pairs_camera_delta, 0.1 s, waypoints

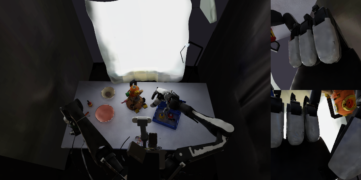R 126 86 1135, -84 33 44, -15 63 -76, 60, tips 31 117 77, 34 31 83, 22 77 10, 38 76 -3, 52 74 -17. L -433 233 1231, 40 -4 92, -81 -48 33, 45, tips 31 -104 76, 33 -33 78, 21 -71 12, 36 -70 -1, 51 -70 -13. Camera 1200, -2 -53 -85

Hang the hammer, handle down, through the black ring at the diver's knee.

R: position x=+0 y=-1 z=-1 rotation rx=+0.1 ry=+0.1 rz=+0.1 grip=+5 thumb thumb_x=+0 thumb_y=-2 thumb_z=+0 index index_x=+0 index_y=+1 index_z=+0 | L: position x=-3 y=-18 z=-23 rotation rx=+0.1 ry=-0.6 rz=+0.9 grip=-45
